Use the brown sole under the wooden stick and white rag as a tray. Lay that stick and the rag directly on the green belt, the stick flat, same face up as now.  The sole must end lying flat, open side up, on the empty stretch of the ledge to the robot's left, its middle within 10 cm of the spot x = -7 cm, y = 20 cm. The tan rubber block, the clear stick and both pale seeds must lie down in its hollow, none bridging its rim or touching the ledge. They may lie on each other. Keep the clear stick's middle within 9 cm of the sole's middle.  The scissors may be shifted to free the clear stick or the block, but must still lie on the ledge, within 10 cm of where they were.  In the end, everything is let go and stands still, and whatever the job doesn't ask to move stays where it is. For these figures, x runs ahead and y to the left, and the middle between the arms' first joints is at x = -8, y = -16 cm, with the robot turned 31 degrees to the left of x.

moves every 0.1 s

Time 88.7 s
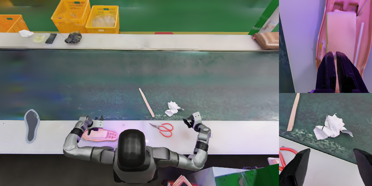C556 R581730359471559575594503535060e571702283 L422748338520598501495502400004e411690296

L444501482500508506496
L443501481500508506497
L453510484499506505497
L464519486498504504496
L478522489498501503497
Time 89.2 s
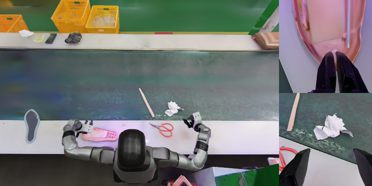C556 R581730359471559575594503535060e571702283 L405753334515599500483503401004e411693296

L485519492498499503497
L491512494498498503514
L493506494498498502510
L493501494499498502506
L494500494
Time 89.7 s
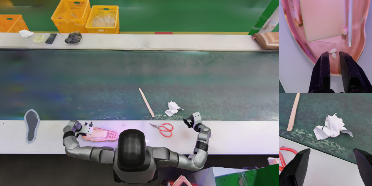C556 R581730359471559575594503535060e571702283 L403757334514599500483503401014e411696297

L494500494498498502500
L495500494498499502500
L496501495
L498500497
hold
